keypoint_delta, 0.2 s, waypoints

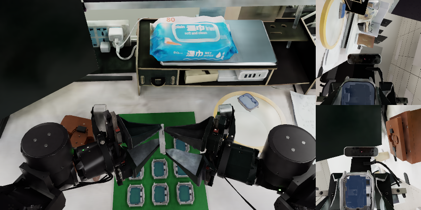R 22 421 229, -92 11 38, 2 97 -23, 51. L -4 425 243, 89 10 44, 0 -97 22, 36. Camera 604, 0 80 60, 100 0 0

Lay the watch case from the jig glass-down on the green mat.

R500501500501498500500498499 L504500500500511497500489503
